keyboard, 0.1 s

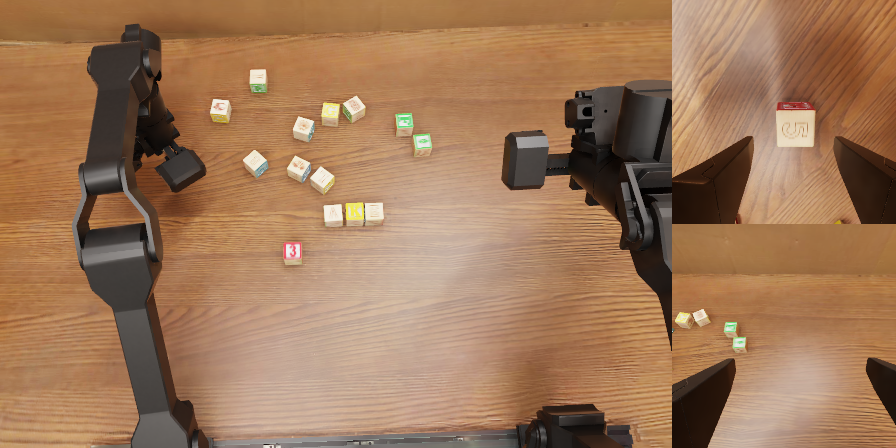R 274 608 346, -4 67 74, 100 0 6, 86. L -284 843 437, -6 100 -6, -62 1 78, 52. Camera 904, -1 93 36, 100 1 0

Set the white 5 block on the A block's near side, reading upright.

L> f8 w1
